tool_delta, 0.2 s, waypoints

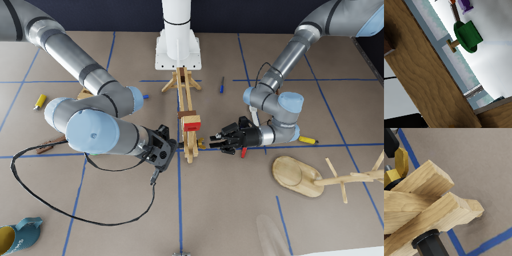R -61 548 178, 35 91 22, -41 36 -84, 0. L 105 556 199, -99 -1 -15, 7 84 -53, 32. Camera 703, 4 91 41, 100 -5 0

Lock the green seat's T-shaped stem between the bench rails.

R487510467500501500501 L501500499500500500499
